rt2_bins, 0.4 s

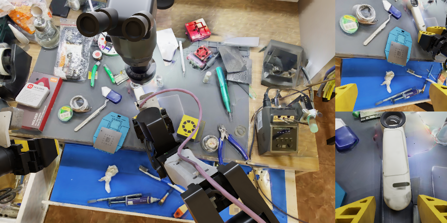R 407 63 19, 69 37 -62, 47 -88 0, 42. L 247 269 176, 56 -35 -75, 1 -90 44, 75. Camera 128 -30 761, 37 5 -93, 12 -99 0

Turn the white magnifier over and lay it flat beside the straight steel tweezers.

0 133 132 124 128 128 128 141 128 128 128 128 128 128 54
